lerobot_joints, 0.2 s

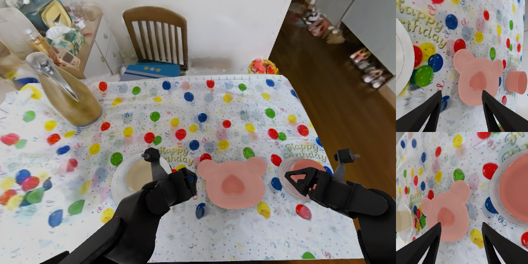R joints 28 18 -9 -125 -54 -18 62, 351 -241 132, 53 40 -75, -19 -80 -57, 54. L joints -8 -21 -48 131 48 64 -37, 348 55 131, 50 -42 -76, 18 -81 56, 54. Torso joints 39. Base. Camera 219 23 607, 51 0 -86, 1 -100 0
{"right_j1.pos": 28.3, "right_j2.pos": 17.8, "right_j3.pos": -9.4, "right_j4.pos": -124.7, "right_j5.pos": -54.3, "right_j6.pos": -17.6, "right_j7.pos": 62.1, "right_grip.pos": 54, "left_j1.pos": -8.0, "left_j2.pos": -20.9, "left_j3.pos": -48.2, "left_j4.pos": 130.6, "left_j5.pos": 48.3, "left_j6.pos": 64.2, "left_j7.pos": -37.2, "left_grip.pos": 54, "t1.pos": 39.1, "forward.pos": 0.0, "left.pos": 0.0, "turn_left.pos": 0.0}

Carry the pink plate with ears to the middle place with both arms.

{"right_j1.pos": 28.3, "right_j2.pos": 17.9, "right_j3.pos": -9.4, "right_j4.pos": -125.0, "right_j5.pos": -54.4, "right_j6.pos": -17.7, "right_j7.pos": 62.2, "right_grip.pos": 55, "left_j1.pos": -7.7, "left_j2.pos": -21.0, "left_j3.pos": -48.2, "left_j4.pos": 130.8, "left_j5.pos": 48.1, "left_j6.pos": 64.2, "left_j7.pos": -37.2, "left_grip.pos": 55, "t1.pos": 39.1, "forward.pos": 0.0, "left.pos": 0.0, "turn_left.pos": 0.0}
